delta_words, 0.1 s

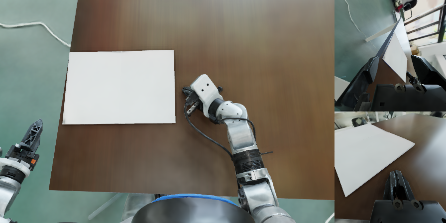R 50 705 270, -65 48 59, 68 1 74, 0. L -309 641 143, 19 37 91, 48 -85 24, 67. Camera 713, 0 96 29, 100 0 0

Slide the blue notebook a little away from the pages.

R left 34 near 8 tipnear 1 ccw 5 L left 11 down 53 near 4 tipnear 1 ccw 4 tipright 2 close 5
